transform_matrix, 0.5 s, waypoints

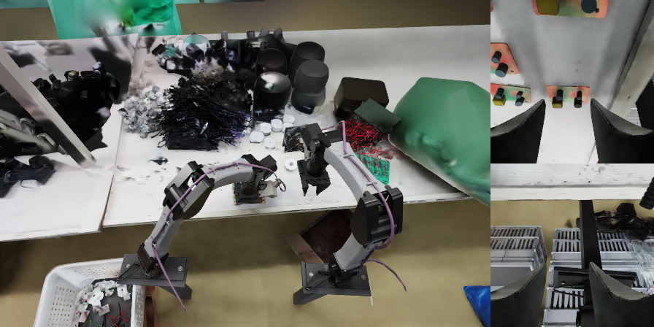R 254 -214 151, 1 1 -100, 12 -99 -1, 43. L 276 43 18, 4 6 -100, -99 -13 -5, 46. Camera -173 14 1003, 53 0 -85, 4 -100 2
right matrix: 0.992 0.123 0.008 0.254 0.123 -0.992 0.009 -0.214 0.009 -0.008 -1.000 0.151; gripper: 0.043
left matrix: 0.136 -0.990 0.041 0.276 -0.989 -0.134 0.060 0.043 -0.054 -0.049 -0.997 0.018; gripper: 0.046

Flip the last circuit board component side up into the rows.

right matrix: 0.992 0.124 0.009 0.254 0.124 -0.992 0.010 -0.214 0.010 -0.009 -1.000 0.151; gripper: 0.044
left matrix: 0.138 -0.988 0.064 0.283 -0.990 -0.136 0.032 0.036 -0.023 -0.068 -0.997 0.044; gripper: 0.047
